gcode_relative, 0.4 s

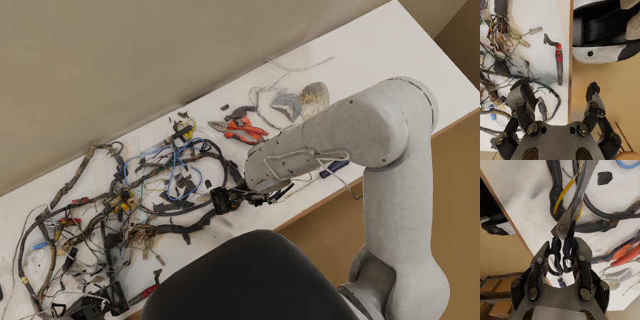R 317 -162 79, 5 17 -98, 97 -23 1, 40. L 236 287 105, -2 -42 -91, -100 4 0, 99. Camera 170 -41 1006, 26 -16 -95, -53 -85 0

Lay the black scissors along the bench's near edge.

T1 G91 G1 X-51.7 Y28.4 Z-20.2 A0.0 B0.3 C17.8 S0.0
T2 G91 G1 X0.0 Y0.0 Z0.0 A0.0 B0.0 C0.0 S99.6
